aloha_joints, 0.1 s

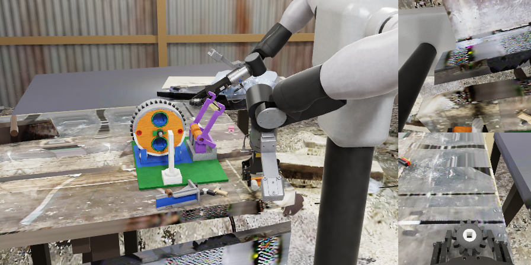R joints 46 102 -98 -99 82 -23 7, 388 -483 37, 85 15 -51, 18 -98 2, 56. L joints -104 67 131 -117 138 -22 43, 277 165 28, -8 -47 -88, 100 -5 -7, 46. Camera 489 1137 531, -6 -93 -36, -100 6 0
[-1.813, 1.175, 2.289, -2.040, 2.407, -0.376, 0.750, 0.66, 0.798, 1.776, -1.714, -1.734, 1.432, -0.406, 0.121, 0.79]

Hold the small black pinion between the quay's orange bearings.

[-1.871, 1.162, 2.241, -1.931, 2.321, -0.385, 0.863, 0.00, 0.817, 1.837, -1.622, -1.770, 1.323, -0.248, 0.172, 0.22]
